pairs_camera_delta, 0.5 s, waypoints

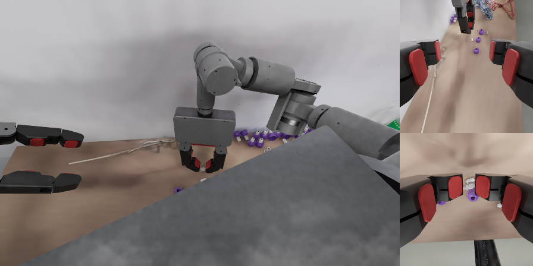R 8 139 747, -2 68 73, 99 9 -6, 3. L -339 73 517, 77 15 62, 24 83 -50, 106. Base. Head -25 55. Camera 778, -1 -55 -84

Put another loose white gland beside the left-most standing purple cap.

R: position x=-94 y=+38 z=+14 rotation rx=+8.8 ry=-3.0 rz=-5.9 grip=-3 | L: position x=+0 y=+0 z=+0 rotation rx=+0.1 ry=+0.0 rz=+0.0 grip=-1 | base forward=+0 left=+0 turn_left=+0.1 | head pan=+0.1 tilt=-0.1
